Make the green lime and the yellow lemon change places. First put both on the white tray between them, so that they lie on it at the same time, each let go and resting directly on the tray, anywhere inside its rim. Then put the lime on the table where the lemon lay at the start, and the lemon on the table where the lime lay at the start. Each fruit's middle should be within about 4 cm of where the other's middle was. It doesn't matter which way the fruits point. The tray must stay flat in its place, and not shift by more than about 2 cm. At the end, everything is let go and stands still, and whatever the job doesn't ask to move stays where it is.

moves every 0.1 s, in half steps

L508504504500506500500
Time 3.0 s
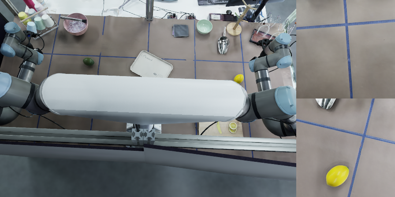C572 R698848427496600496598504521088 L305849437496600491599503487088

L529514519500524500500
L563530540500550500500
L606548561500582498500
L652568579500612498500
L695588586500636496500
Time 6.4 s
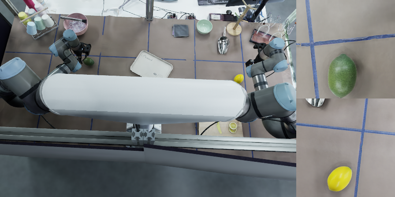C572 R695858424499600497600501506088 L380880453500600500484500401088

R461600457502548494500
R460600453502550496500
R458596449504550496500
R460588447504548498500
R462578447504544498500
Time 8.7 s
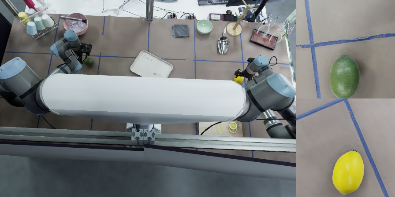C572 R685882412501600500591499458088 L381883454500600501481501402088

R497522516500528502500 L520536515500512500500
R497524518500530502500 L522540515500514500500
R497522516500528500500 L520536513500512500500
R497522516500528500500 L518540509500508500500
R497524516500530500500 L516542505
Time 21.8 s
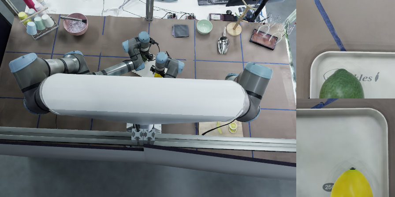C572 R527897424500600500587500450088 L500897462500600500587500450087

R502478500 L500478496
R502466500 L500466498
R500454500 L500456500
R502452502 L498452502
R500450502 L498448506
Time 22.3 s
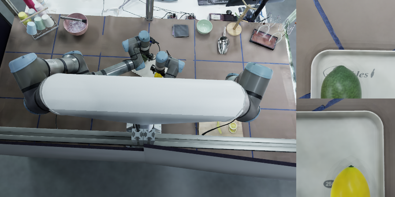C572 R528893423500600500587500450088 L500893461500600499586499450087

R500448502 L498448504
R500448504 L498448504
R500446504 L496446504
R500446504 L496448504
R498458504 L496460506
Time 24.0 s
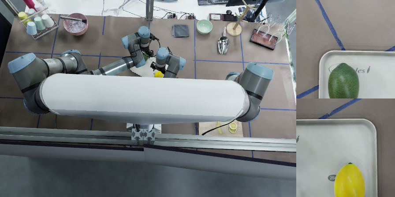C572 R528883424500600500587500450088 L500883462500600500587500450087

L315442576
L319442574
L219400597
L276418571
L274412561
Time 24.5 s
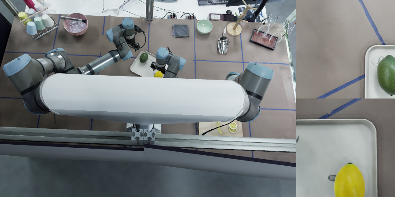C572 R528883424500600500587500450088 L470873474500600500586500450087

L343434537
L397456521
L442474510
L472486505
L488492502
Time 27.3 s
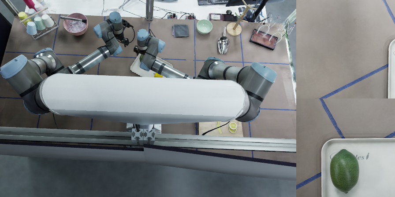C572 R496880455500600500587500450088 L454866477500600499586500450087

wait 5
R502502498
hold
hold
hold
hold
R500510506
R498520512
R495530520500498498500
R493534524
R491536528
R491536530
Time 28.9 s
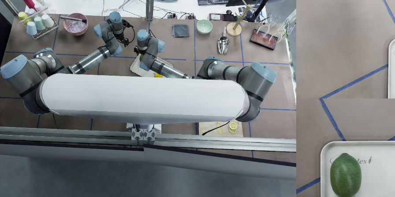C572 R496885458501600500587499450088 L454866477500600499586500450087

R491532526500496500500
R495532524
R499534522
R503538520
R503540520
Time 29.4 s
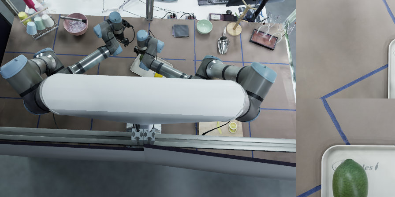C572 R496891461501600500587499451088 L454866477500600499586500450087

R505540518
R505542518
R505540518
R502532514
R500524510
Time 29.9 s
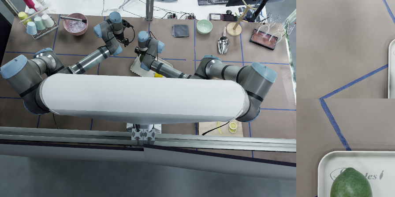C572 R497897463501600500587499451088 L454866477500600499586500450087

R498516506500500500460
R496510504500500500460
R496504502500500500460
R494502500
R494500500500500500467
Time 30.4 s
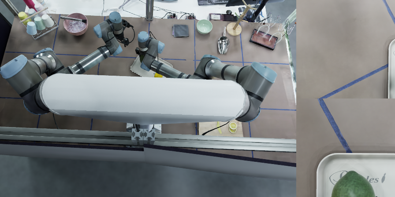C572 R498899464501600500587499451061 L454866477500600499586500450087

R494498500500500500482
R496488500500500500486
R498476500500500500486
R498464498500500500486
R498454500
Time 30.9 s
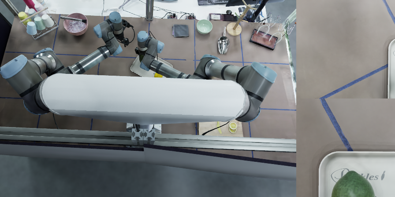C572 R497897463501600499587499451059 L454866477500600499586500450087

R502452502
R504452504
R504452504
R504452504
R504450504
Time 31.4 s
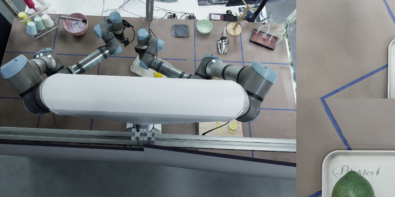C572 R497890463501600499587499451059 L454866477500600499586500450087

R504448504
R504448504
R504450504
R502462504
R502474504
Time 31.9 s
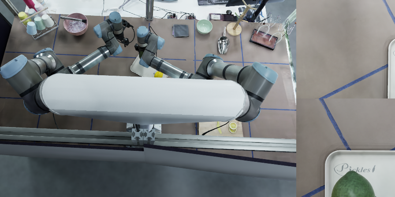C572 R497883463501600499587499451059 L454866477500600499586500450087

R502484504
R504492504
R504494504
R502496504
R502498502
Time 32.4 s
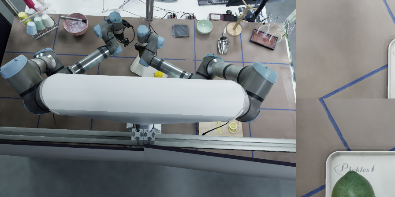C572 R497881463501600500587499451059 L454866477500600499586500450087

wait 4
R512504504
R546514513
R599524529
R667536545500498498490
R736546558
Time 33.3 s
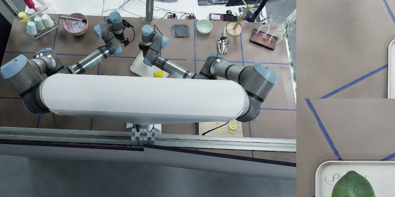C572 R507884466502600499587498451059 L454866477500600499586500450087

R703536549
R755538548500498496490
R805534542
R753526530
R810522520500500496490
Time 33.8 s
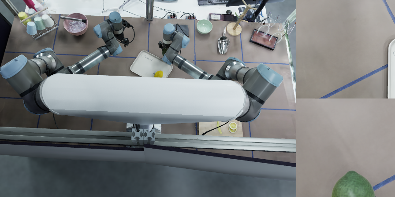C572 R547890474503600499588497452059 L454866477500600499586500450087

R730512509
R790506495
R722502491
R787494471
R719494473
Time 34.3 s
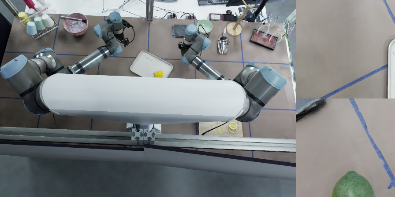C572 R586891473505600499588496452059 L454866477500600499586500450087

R780484447
R714484455
R767472425
R702476439
R747464406500502502490
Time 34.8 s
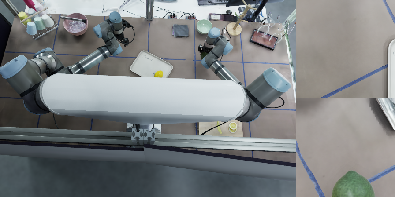C572 R623889465505600499588496452059 L454866477500600499586500450087

R687472424
R722458389
R741448360500502504490
R694456380
R699448358
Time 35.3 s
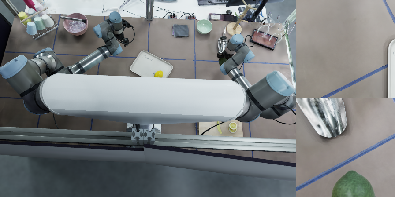C572 R656883449503600499587497451059 L454866477500600499586500450087

R685444346502502504490
R675442336
R653442339502502506490
R623450358
R586462391
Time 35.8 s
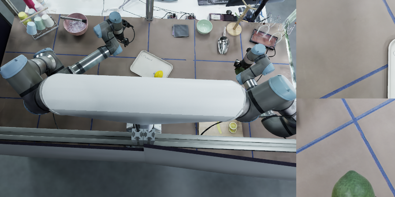C572 R681875426501600500586499450059 L454866477500600499586500450087

R552474430
R527486459
R513492480
R504496492
hold
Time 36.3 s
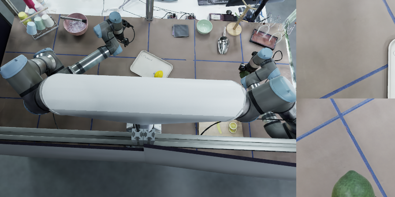C572 R686872419500600500586500450059 L454866477500600499586500450087

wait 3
L533512481
L616540426500500504500
L731574341
L719568349
L674552376
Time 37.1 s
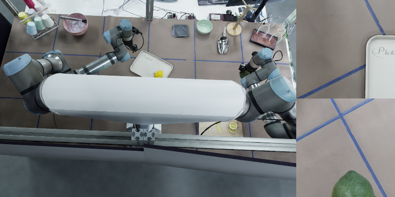C572 R686872419500600500586500450059 L473873465499600500587501450087

L726558315
L677544352
L741548278
L682534326
L701528290500500498500
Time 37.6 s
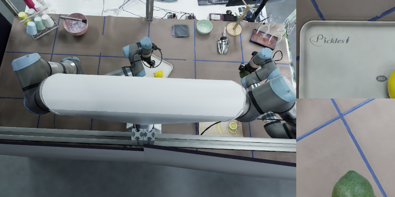C572 R686872419500600500587500450059 L505880437498600500587501450087

L641516346
L621510362
L575504410
L542502449
L517500481
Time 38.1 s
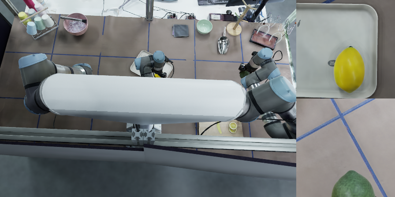C572 R686872419500600500587500450059 L524882416499600500587500450087

hold
L492500510
L487500516
L487500516
L487500516
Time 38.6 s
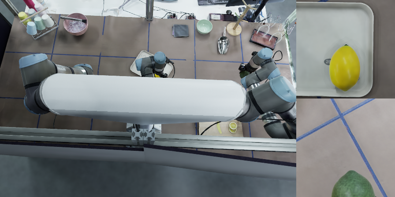C572 R686872419500600500587500450059 L525882415499600500586500450087

L488500514
L492502510
L496502504
hold
hold
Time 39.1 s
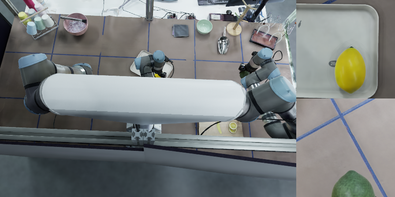C572 R686872419500600500587500450059 L523882417499600500587501450087

L502500496
L504500496
L504500496
L504500496
L504500496
L502500496
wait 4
R500512500 L506506506500502498500
R500524500 L512514512502504498500
R500536500 L515524517502506498500
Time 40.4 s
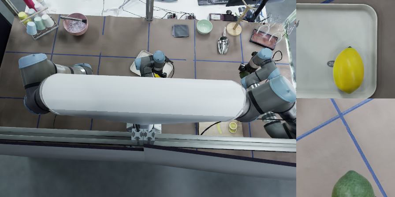C572 R686873419500600500586500450059 L524883417500600500586500449087

R500544500 L519530521502508498500
R500546500 L519534523500508498500
R500544500 L519532523500508498500
R500544500 L515530521
R500546500 L511528518
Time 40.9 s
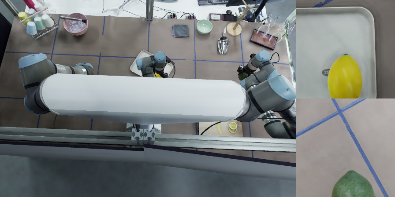C572 R687880419500600500586500450059 L527888419501600500584500446087

R498546502 L507526518
R498548502 L507528516
R498550502 L505528516
R498544502 L505524516
R500546500 L505524516
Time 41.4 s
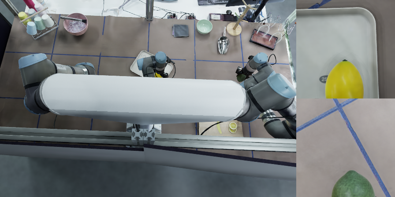C572 R687887419500600500586500450059 L528892421501600500584499445087

R500546500 L503524516
R500548500 L505526516
R498548502 L505526516
R498548502 L505528516
R498544502 L504524514
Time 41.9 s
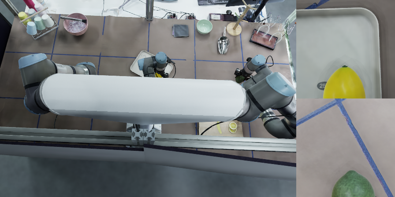C572 R687894419500600500586500450059 L529896423501600500584499445087

R498536502 L502522512
R498528500 L500518510
R498520500500500500529 L500512508500500500460
R498512500500500500529 L500508506500500500460
R500508502502500500529 L500504504500500500460
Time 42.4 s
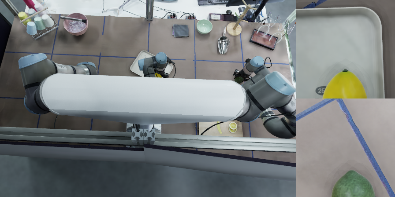C572 R687898419500600500586499450061 L529898424501600500584499445080

R500504502502500500529 L500502504
R500502502502500502525 L498502504500500500471
R500500502500500500509 L498502504500500500484
R500490500 L496490504500498502485
R498480500 L496478502500498502485
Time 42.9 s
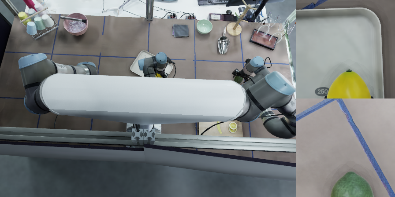C572 R687898419500600500586500450088 L530898424501600500584499445060

R498472500 L496466502500498502485
R500464500 L498456502
R500462498 L498450502
R502460498 L498450502
R500458498 L496450502
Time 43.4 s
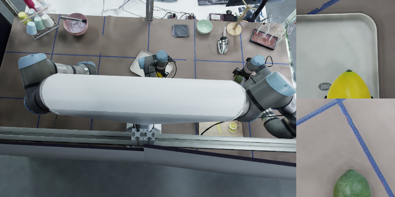C572 R686893419500600500586500450088 L530892424501600500584500446060

R500458498 L496450502
R500458500 L494452502
R500458500 L494452502
R502458500 L494452502
R502458498 L494452502
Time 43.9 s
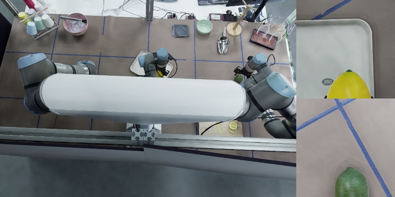C572 R686888419500600500586500450088 L530884424501600500584500446060

R502458498 L494452502
R500458498 L494450502
R500458498 L496450502
R500458498 L496450502
R500468498 L498460502
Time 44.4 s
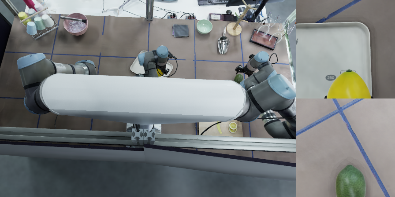C572 R686882419500600500586500450088 L529878424500600500584500446060

R500478498 L498472502
R502486498 L500482502
R502492500 L500490502
R502494500 L500492502
L500494502
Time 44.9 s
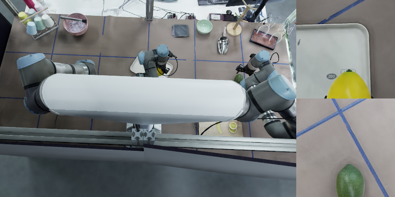C572 R687879419500600500586500450088 L529875424500600500584500446060

L500496502
hold
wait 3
L482508509
L433530540
L357558579
